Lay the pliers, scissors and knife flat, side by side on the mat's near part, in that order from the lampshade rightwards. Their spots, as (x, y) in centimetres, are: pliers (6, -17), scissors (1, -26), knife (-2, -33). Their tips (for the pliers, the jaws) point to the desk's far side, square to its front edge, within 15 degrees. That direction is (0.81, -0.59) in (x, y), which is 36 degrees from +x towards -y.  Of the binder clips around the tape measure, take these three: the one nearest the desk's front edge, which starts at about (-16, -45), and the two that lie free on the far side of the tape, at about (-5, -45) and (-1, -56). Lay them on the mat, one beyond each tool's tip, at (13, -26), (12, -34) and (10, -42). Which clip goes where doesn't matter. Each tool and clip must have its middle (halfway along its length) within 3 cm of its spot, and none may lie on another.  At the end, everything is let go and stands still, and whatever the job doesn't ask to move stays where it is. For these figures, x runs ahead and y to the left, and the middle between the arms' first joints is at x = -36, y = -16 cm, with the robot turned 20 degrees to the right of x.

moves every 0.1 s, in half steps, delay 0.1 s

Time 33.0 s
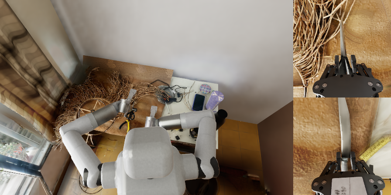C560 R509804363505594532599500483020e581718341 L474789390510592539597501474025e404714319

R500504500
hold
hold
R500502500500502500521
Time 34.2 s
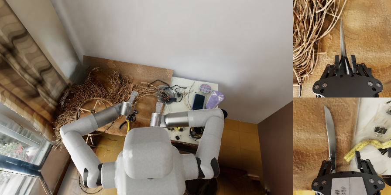C560 R517795365505595532599500483039e590711340 L476789386510591539596501474025e404715318

R575502524 L543522438
R547502513 L526514461
R541502512 L528516459498504500490
R543502512500498502500 L533518452
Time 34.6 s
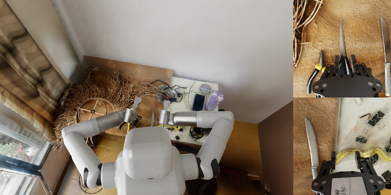C560 R530795369505595531599500483039e601708335 L483793376511591540596500473025e405718317

R553502517 L539522444
R536500510 L526516461
R520498507 L515522477
R510498503 L511530487
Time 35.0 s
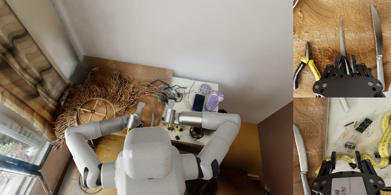C560 R538796371505595531599500484039e606706331 L488796368511591539596500472025e407722317

R510498505 L509532486
R508498502 L507526488
R506498502 L504522492e506496506
R506498502 L504518492e506494508
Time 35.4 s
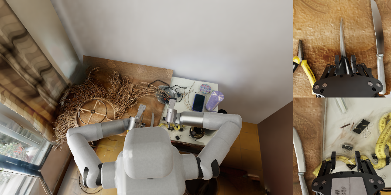C560 R539796372505595531599500484039e608706330 L490801366512591539596500472025e408724317

R504498502 L502514498
R504498502 L504514496
R504500502 L502514496
R504500502 L502514494
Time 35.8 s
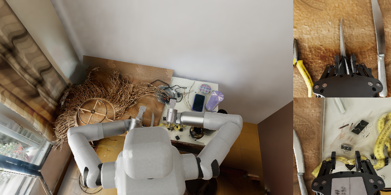C560 R540796372505595531599501484039e608706330 L490804365511591539596500472025e409723318

R504498502 L502510496
R502498502 L502506498
hold
hold
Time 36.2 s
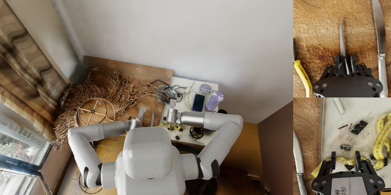C560 R540796372505595531599500484039e608706329 L490805365511591539596500472025e409724318

hold
R505516510500504500500
R507532516498506500500
R509536513498508498500
R506526506498506498500
R502522502
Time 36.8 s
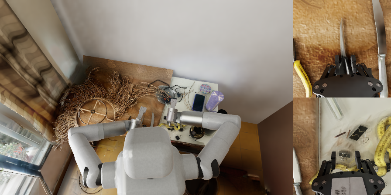C560 R542800375506595530598500480039e607708330 L490805365511591539596500472025e409724318

R500522500e498522494
R500522498e498524492
R498520496
R498516498
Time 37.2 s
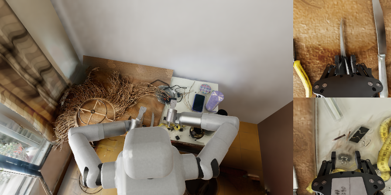C560 R542804375507595530598500479039e606711330 L491805365511591539596500472025e409724318

R498514498
R500514498
R500510498
R500506498
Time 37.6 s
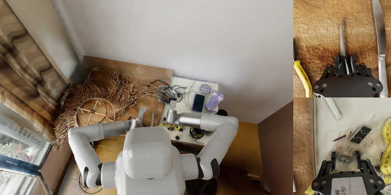C560 R542807375507595530598500479039e606712330 L491805365511591539596500472025e409724318

hold
hold
hold
hold
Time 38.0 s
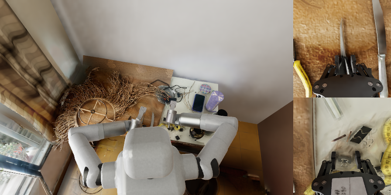C560 R542807375507595530598500479039e605712330 L491805365511591539596500472025e409724318

R500500500500500500461 L500500498500502500516
R500500500500500500461 L500500498500502500516
R500500500500500500474 L500500498500500500514
R500500500500500500476 L498502498498500500505
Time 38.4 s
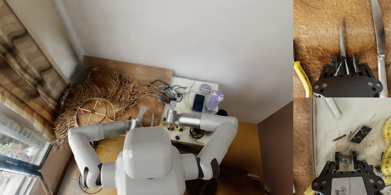C560 R542807375507595530598500479024e605712330 L491805365512591540596500471035e409724318

R500500500500500500476
R500500500500500500476
hold
R500484500 L498472498
R500468500 L498444498
R483436521 L483408513512500497500
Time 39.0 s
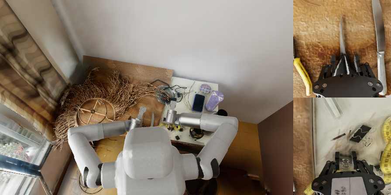C560 R542806374507595529598499479024e605712330 L490803364511592537596500471039e408723317

R468414540 L467388520522500493500
R470438536 L471426515516500495500
R489476517e498504500 L489470509508500498500
Re502510494 L500492504
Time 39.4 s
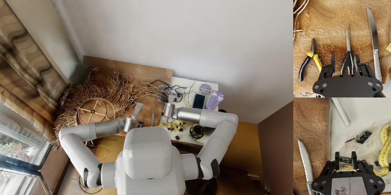C560 R538794379507595530598500479024e604708332 L486788366514588546596500471039e402717315

L502494502
L502494502
L502494502
L500496502
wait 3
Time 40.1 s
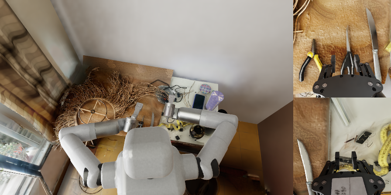C560 R538794379507595530598500479024e604709332 L486787366514588546596500471039e401717315

R485502521500494500490 L479484511504498498500
R468502540500486500490 L461468518508498498500
R455502556502484502490 L447458523512496499500
R455502560502484502490 L445456521512496497500
R457502562502482500490 L443458521512498497500
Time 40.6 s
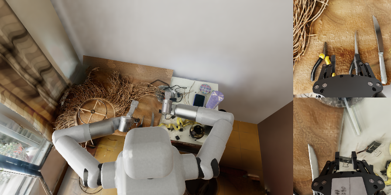C560 R532795387503595530599500488024e599710335 L479781369515584552596500473039e395713310

R470500540502488500490e471516513 L461472516508498498500
R470502540502488500490e469522510 L461472514508498498500
R462510546500486500490 L455464518510498499500
R453508556500484500490 L441456523512496499500
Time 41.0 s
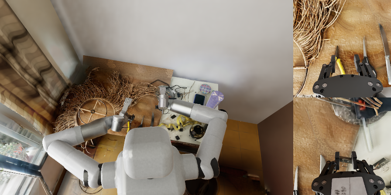C560 R525796397500595531600500499024e592712339 L470774373515580558597500474039e389708302

R470502538500488500490 L463472514508498498500
R487508521e482518501 L461472514508496498500
R491520512e486526497 L455464518510498497500
R488530505498498502490 L441456523512496499500
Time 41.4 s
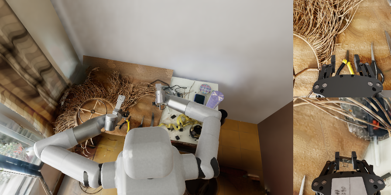C560 R520797404499595531600500506024e585713341 L461767377516575564597500476039e384704295

R490520503 L459472514506496500500
R496516506 L461472514508498498500
R492518506 L455464518510498497500
R492520506 L441460521510496499500
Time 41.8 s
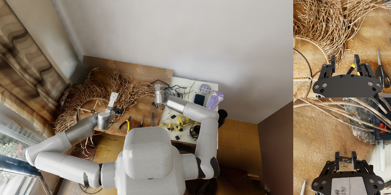C560 R519800405497595531600501507024e583716341 L454761380516571568597500477039e381701288

R494516502e490520495 L461470516508498498500
R496512502500498500490e494520494 L463476514506496498500
R494512500 L469480512506498498500
R494508502 L467480514506498500500
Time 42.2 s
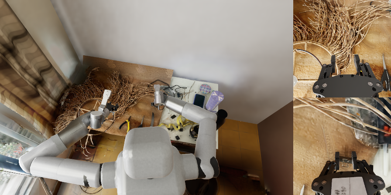C560 R518803406498595531600500507024e581719341 L445754383516566573598500479039e379698280

R496508500 L473484511504498498500
R496506500 L478486509504498498500
R496506500 L482490507
R496506500500498500490 L486492505502498500500
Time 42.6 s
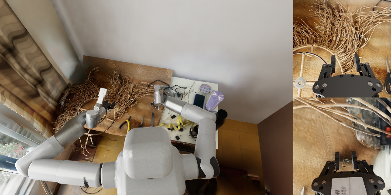C560 R518804407497595531600501507024e580719341 L441751385516564575598500479039e378696277

R498506500 L488492505
R498506500 L488492505502498500500
R498506500 L486492505
R496506498 L488494503502500500500
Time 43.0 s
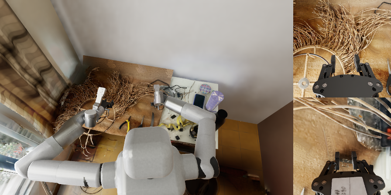C560 R517805407497595531600501508024e580719341 L439749386515563576598500480039e378696275

R498504498 L492498502
R498502498 L496502500
Re498510496
Re498510496
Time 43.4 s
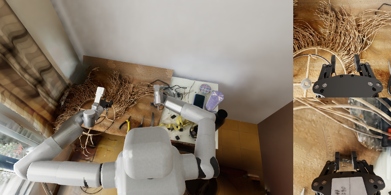C560 R517805407497595531600500508024e580720341 L438748386515562577598500480039e378695274

R496502498
hold
hold
hold
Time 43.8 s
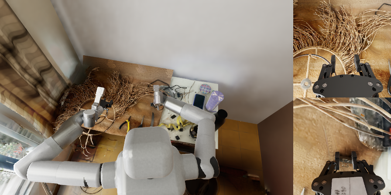C560 R517805407497595531600501508024e580721340 L437748386515562577598500480039e378695274

hold
hold
hold
R500500500500500500533
R500498500500500500533
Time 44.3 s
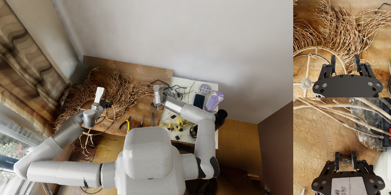C560 R517805407497595531600501508026e580721340 L437748386515562577598500480039e378695274

R502472498500500500528
R504448496500498500509
R518442493500486498500
R535450484498476498500
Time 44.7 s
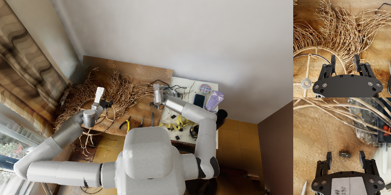C560 R518799405497595530599500511056e582719340 L437748386515562577598500480039e378695274

R543472478494470496500
R543488476494466496500
R543498474494464496500
R547500474494464496500
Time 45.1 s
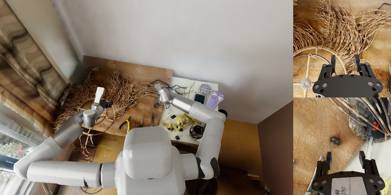C560 R525795401493597525594498534056e592714338 L437748386515562577598500480039e378695274

R545500476494464496500
R545500474492464496500
R543500474492464494500
R545500474494464494500
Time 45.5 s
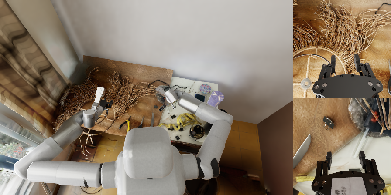C560 R534795395490598518581498558056e599710335 L437748386515562577598500480039e378695274

R544500472494464496500e524448495
R546500472492464496500e520432501
R549500479494464494500
R547502478494464494500
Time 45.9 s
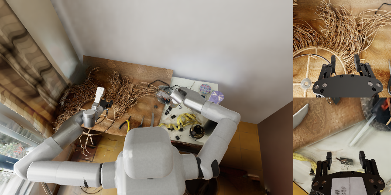C560 R541796390489599511565499576056e603703334 L437748386515562577598500480039e378695274

R537520480494474496500
R527530487498488498500
R521534487498494498500
R517528487498494498500e496490504
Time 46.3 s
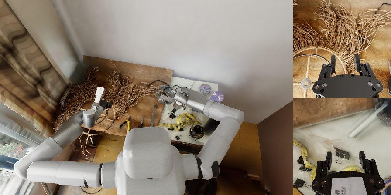C560 R548800387490599506549500587056e604697334 L437748386515562577598500480039e378695274

R512522493e494486506
R508514500
R502514502
R500516500
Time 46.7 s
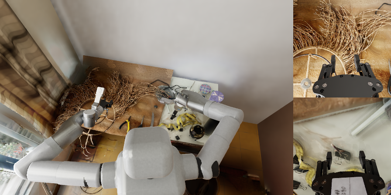C560 R550804386491599506547499588056e604696335 L437748386515562577598500480039e378695274

R500518496
R500516496
R500516498
R500510498
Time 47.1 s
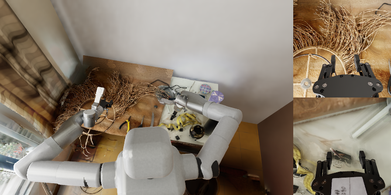C560 R550807385491599506547500588056e603698335 L437748386515562577598500480039e378695274

R502504498
hold
hold
R500500500500500500460
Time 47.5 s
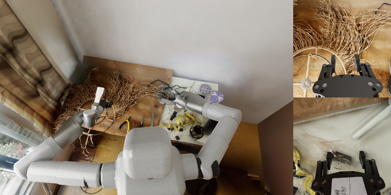C560 R550808385491599505547500588056e603698335 L437748386515562577598500480039e378695274

R500500500500500500460
R500500500500500500460
R500500500500500500468
R500500500500500500468
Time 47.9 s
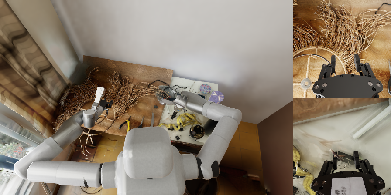C560 R550808385491599505547500588033e603698335 L437748386515562577598500480039e378695274

R500500500500500500468
R500484500
R500468500
R476438507
R451416513
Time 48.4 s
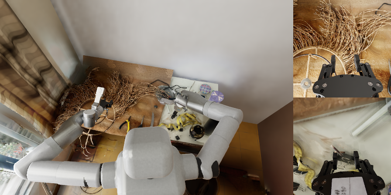C560 R550804385491600505547500588033e603696335 L437748386515562577598500480039e378695274

R457440514
R482478507
hold
hold
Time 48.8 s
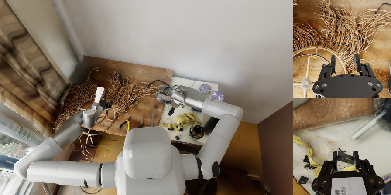C560 R544795387491599506547499588033e601693336 L437748386515562577598500480039e378695274

R478500503
R455502510
R435502519500496500490
R429502520e438498535
R431502518e438494531
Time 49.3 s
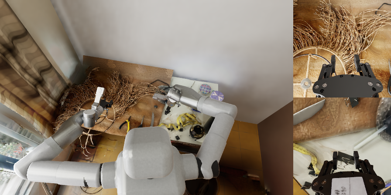C560 R537795389491599505547500588033e597694339 L437748386515562577598500480039e378695274

R437502523502496500490
R433502522
R433502519
R431502518
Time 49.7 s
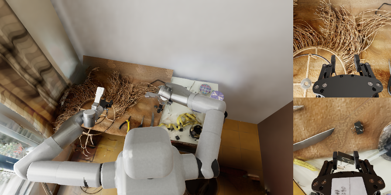C560 R522796393491599505545500589033e583694345 L437748386515562577598500480039e378695274

R429504518500498500490e423496518
R431504516e423492514
R437502523502496498490
R439504523
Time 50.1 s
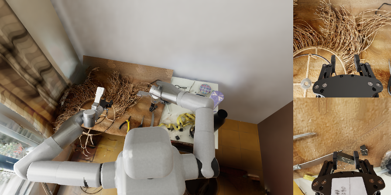C560 R508796396490599504544500590033e569695349 L437748386515562577598500480039e378695274

R441506515
R461506510500498500490
R480516507
R488526507
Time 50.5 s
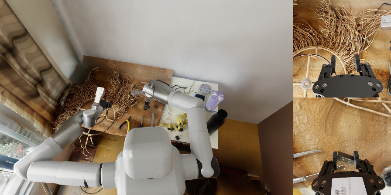C560 R499797399490599504543500590033e558697349 L437748386515562577598500480039e378695274

R488530501
R488524501
R492518502
R494516502
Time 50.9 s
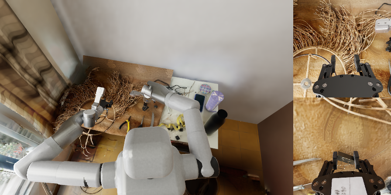C560 R496802400490599504543500590033e554700348 L437748386515562577598500480039e378695274

R494516502
R494514502
R492514502
R496510502
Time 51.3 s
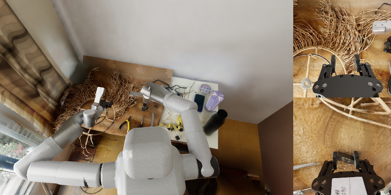C560 R495805400490599504543500590033e551702348 L437748386515562577598500480039e378695274

R498506500
hold
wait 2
R498498500500498500520
R498498500500500500520
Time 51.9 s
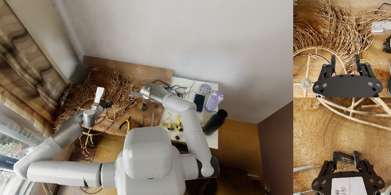C560 R495806400490599504543500590033e551703348 L437748386515562577598500480039e378695274

R502472500500500500517
R502448498
R521444485502492502500
R538454466502484502500
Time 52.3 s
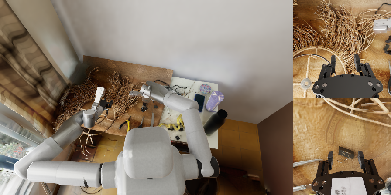C560 R496800399490599504541500591051e554699348 L437748386515562577598500480039e378695274

R544464458500484502500
R544478456500482504500
R549492452500478504500
R557500447498476502500
